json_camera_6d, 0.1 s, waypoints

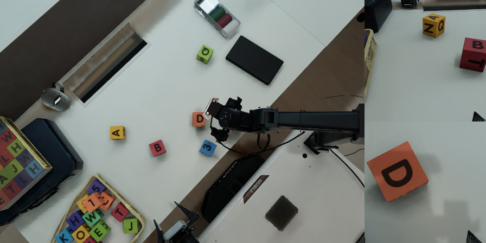R 129 -11 971, -43 -9 90, 47 -87 13, 75. L -55 315 909, -64 -68 36, 76 -64 12, 88. Camera 1059, 0 -16 -99
{"right": {"position": [0.129, -0.011, 0.971], "rotation": [-0.775, -0.477, -0.416, 0.466, -0.874, 0.133], "gripper": 0.075}, "left": {"position": [-0.055, 0.315, 0.909], "rotation": [-0.150, -0.350, -0.925, 0.758, -0.641, 0.120], "gripper": 0.088}}

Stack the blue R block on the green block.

{"right": {"position": [0.131, 0.051, 0.964], "rotation": [-0.761, -0.503, -0.410, 0.495, -0.858, 0.135], "gripper": 0.076}, "left": {"position": [-0.055, 0.315, 0.909], "rotation": [-0.150, -0.350, -0.925, 0.758, -0.642, 0.120], "gripper": 0.088}}
